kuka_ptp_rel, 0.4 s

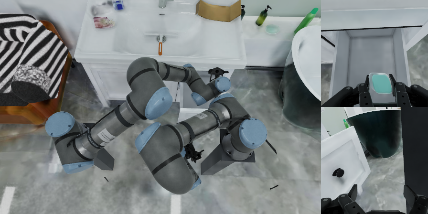R joints 35 -155 -130 -49 89 197, 65 -256 -237, 53 -73 -42, -85 -46 -27, 88. L joints -149 -150 -74 -32 111 -56, 384 -306 -117, 43 0 -90, -1 -100 -1, 40. Camera -299 -27 1120, 40 1 -92, 4 -100 1

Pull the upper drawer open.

R: PTP_REL {A1 0.05, A2 0.00, A3 0.00, A4 0.00, A5 0.01, A6 0.00}
L: PTP_REL {A1 2.34, A2 -11.99, A3 10.18, A4 2.68, A5 -0.56, A6 2.44}
L: GRIP(0.5)
